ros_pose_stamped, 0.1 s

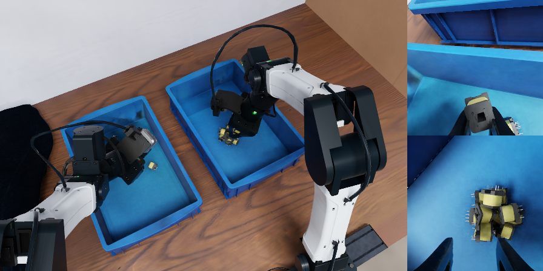R 383 -284 81, 21 27 -94, 70 -72 -5, 30. L 432 -53 90, 38 -73 -56, -92 -28 -26, 14. Camera -16 12 834, 47 -24 -85, -46 -89 0
right_pose: {position: {x: 0.3833, y: -0.2844, z: 0.0813}, orientation: {x: -0.914, y: -0.366, z: -0.150, w: 0.090}}
right_gripper: {position: 0.0303}
left_pose: {position: {x: 0.4322, y: -0.0532, z: 0.0901}, orientation: {x: 0.671, y: -0.573, z: 0.436, w: 0.175}}
left_gripper: {position: 0.0140}

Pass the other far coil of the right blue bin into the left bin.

right_pose: {position: {x: 0.3853, y: -0.2907, z: 0.0813}, orientation: {x: -0.914, y: -0.369, z: -0.151, w: 0.077}}
left_pose: {position: {x: 0.4291, y: -0.0444, z: 0.0666}, orientation: {x: 0.683, y: -0.577, z: 0.419, w: 0.158}}
left_gripper: {position: 0.0088}
